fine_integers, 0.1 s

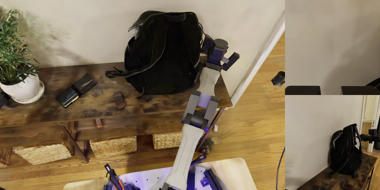R 686 -345 254, 90 -40 -20, -4 39 -92, 2. Camera -70 93 999, 54 -9 -84, -16 -99 1
68619,-34535,25411,-7633,17787,-11536,219

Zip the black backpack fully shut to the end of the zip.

68704,-34571,24820,-7479,17948,-11536,0
